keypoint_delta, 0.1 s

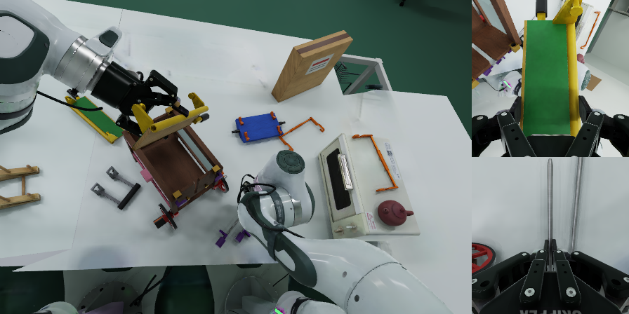R 217 816 225, -1 100 -2, 78 0 -63, 7. L -46 456 288, 83 52 -20, 56 -76 33, 73. Camera 868, 17 89 43, 98 -19 0

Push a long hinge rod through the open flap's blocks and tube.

R499457499502500495492501504 L500500500477531487522470514
